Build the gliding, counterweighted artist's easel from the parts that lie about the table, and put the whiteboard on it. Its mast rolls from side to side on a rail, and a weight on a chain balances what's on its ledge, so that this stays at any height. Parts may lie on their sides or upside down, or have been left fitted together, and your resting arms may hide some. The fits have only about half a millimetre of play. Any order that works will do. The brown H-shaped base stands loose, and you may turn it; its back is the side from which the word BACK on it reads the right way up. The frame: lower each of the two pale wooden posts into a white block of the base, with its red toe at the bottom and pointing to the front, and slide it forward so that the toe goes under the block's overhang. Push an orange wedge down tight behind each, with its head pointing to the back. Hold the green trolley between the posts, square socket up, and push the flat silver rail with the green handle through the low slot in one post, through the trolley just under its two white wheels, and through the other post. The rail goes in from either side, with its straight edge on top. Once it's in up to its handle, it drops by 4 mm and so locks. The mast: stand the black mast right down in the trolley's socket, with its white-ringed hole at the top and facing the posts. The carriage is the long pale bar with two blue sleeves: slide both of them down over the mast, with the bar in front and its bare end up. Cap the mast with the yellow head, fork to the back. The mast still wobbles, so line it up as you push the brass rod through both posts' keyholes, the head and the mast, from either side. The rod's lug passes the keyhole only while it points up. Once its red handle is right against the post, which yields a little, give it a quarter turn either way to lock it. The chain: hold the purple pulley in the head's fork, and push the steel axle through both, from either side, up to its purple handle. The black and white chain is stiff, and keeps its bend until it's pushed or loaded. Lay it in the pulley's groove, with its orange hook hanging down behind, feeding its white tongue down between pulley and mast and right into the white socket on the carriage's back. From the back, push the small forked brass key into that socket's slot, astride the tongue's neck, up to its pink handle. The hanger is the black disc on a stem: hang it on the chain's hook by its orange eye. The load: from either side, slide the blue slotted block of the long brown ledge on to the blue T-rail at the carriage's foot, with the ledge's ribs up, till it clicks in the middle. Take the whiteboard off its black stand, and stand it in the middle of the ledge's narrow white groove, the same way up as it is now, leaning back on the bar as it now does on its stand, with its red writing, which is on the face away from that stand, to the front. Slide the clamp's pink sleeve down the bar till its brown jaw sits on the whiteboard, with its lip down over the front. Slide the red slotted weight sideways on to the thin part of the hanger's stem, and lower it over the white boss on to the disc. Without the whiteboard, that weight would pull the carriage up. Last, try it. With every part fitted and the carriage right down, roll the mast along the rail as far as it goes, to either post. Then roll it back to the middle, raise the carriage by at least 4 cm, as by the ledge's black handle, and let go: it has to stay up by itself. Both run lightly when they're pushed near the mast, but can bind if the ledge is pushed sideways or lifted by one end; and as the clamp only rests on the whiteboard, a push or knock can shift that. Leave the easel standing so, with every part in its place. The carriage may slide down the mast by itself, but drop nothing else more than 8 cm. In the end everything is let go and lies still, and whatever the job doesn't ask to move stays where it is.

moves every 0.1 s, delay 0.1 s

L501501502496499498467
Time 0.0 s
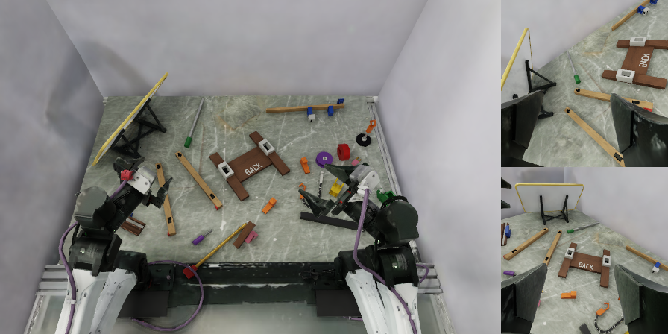C559 R537658339429495570570488570087 L445670356552508585578537449087

L503502504491499495467
L506503508485497492476
L508499509481496489500
L510495510480494487500
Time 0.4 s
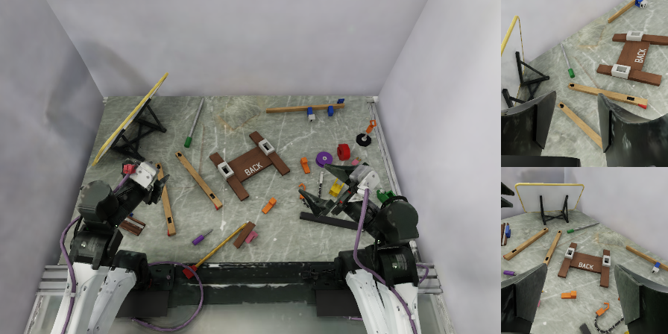C559 R537658339429495570570488570087 L446674359552518583579526445054

L509495511479492486500
L510496511478490486500
L510497511477489486500
L512498511477488487500
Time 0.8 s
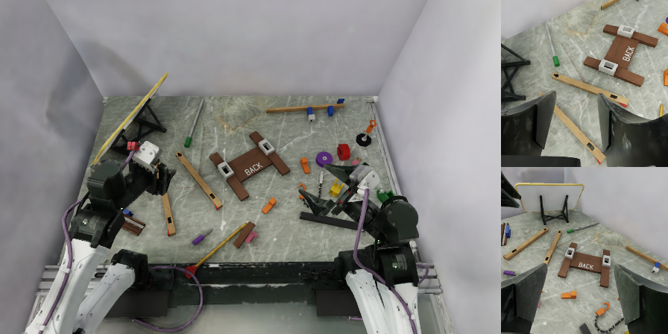C559 R537658339429495570570488570087 L449675364549532581584504447054

L512500512477487488500
L514502512477486489500
L515504513477484490500
L516505514478483491500
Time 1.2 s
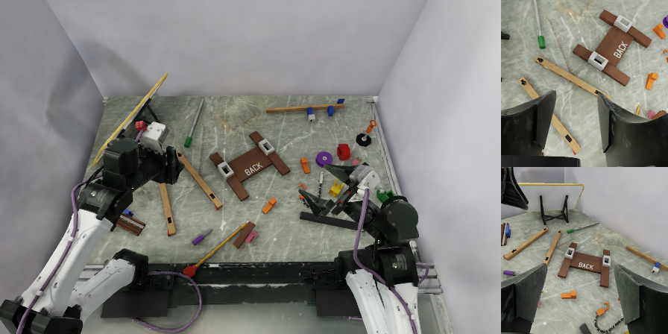C559 R537658339429495570570488570087 L453680370544549575589484458054

L517506514479482492500
L518507515480480493500
L520509515480479495500
L522513515480478497500
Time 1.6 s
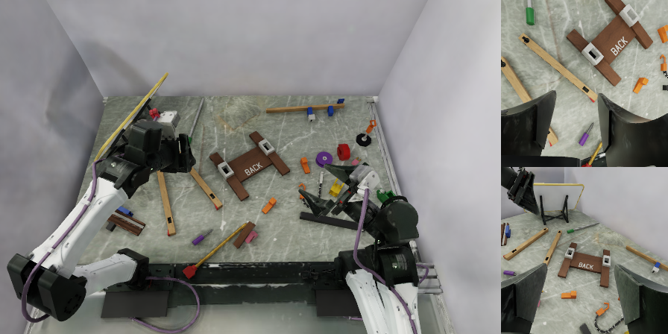C559 R537658339429495570570488570087 L459686376536565568593472477054

L523516516481476498500
L523519515483475500500
L524522514484474502500
L515513509490480502500
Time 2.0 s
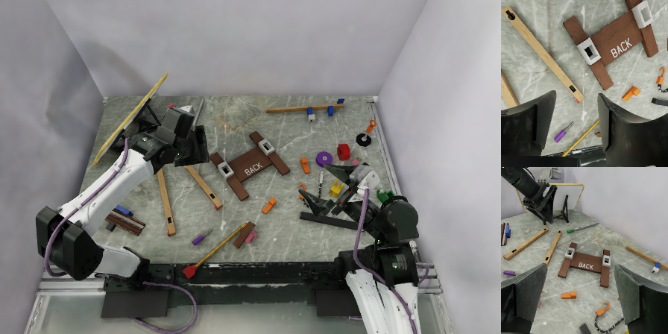C559 R537658339429495570570488570087 L467695381523578558596471501054

L514515509492480503500
L514517508493479505500
L516514510494481505500
L519522509495481507500
